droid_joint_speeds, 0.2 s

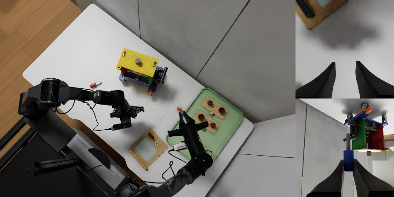R joints -23 96 -64 69 64 69, 399 -264 256, 51 71 -49, -81 59 -1, 14. L joints -50 128 -90 -16 48 90, 263 -76 66, -5 -26 -96, -76 63 -13, 32. Camera 204 -239 1191, 16 14 -98, 64 -77 0

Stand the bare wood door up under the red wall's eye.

[0.00, 0.00, 0.00, 0.00, 0.00, 0.00, 1.00, 0.03, 0.07, 0.01, -0.75, -0.15, 0.11, 0.67]
